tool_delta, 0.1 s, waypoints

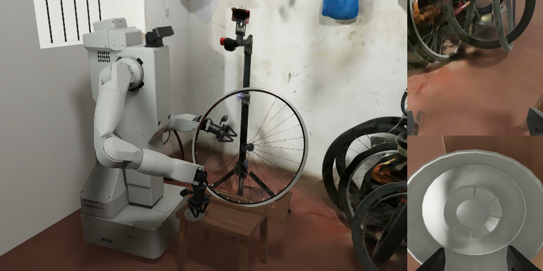R -23 960 1512, -1 100 1, 61 0 79, 49. L 174 733 1970, 89 33 -31, -34 2 -94, 89. Camera 1353, 0 34 94, 100 0 0

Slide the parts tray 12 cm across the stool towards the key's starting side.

R474501500499499500501 L502502500
